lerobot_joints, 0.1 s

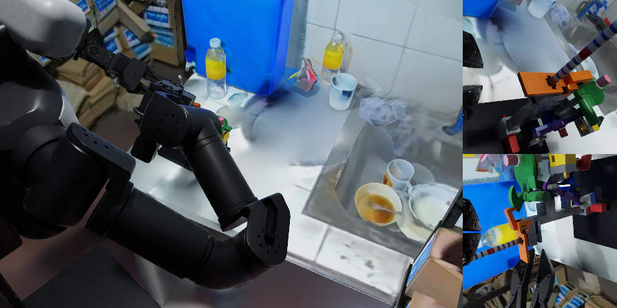R joints -44 -49 51 -142 68 -28 68, 403 -2 261, 65 47 -60, -39 88 27, 0. L joints -57 73 -83 -126 23 19 -9, 454 110 138, 51 -63 -58, -82 -16 -55, 17. Camera -143 -708 1068, 46 46 -76, 71 -70 0
{"right_j1.pos": -43.8, "right_j2.pos": -48.8, "right_j3.pos": 50.8, "right_j4.pos": -141.6, "right_j5.pos": 68.1, "right_j6.pos": -27.7, "right_j7.pos": 67.6, "right_grip.pos": 0, "left_j1.pos": -57.4, "left_j2.pos": 72.7, "left_j3.pos": -83.2, "left_j4.pos": -125.8, "left_j5.pos": 23.2, "left_j6.pos": 18.7, "left_j7.pos": -8.6, "left_grip.pos": 19}

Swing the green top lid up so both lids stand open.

{"right_j1.pos": -38.3, "right_j2.pos": -58.0, "right_j3.pos": 45.6, "right_j4.pos": -141.9, "right_j5.pos": 70.7, "right_j6.pos": -25.6, "right_j7.pos": 50.7, "right_grip.pos": 0, "left_j1.pos": -57.4, "left_j2.pos": 72.7, "left_j3.pos": -83.2, "left_j4.pos": -125.8, "left_j5.pos": 23.2, "left_j6.pos": 18.7, "left_j7.pos": -8.6, "left_grip.pos": 19}
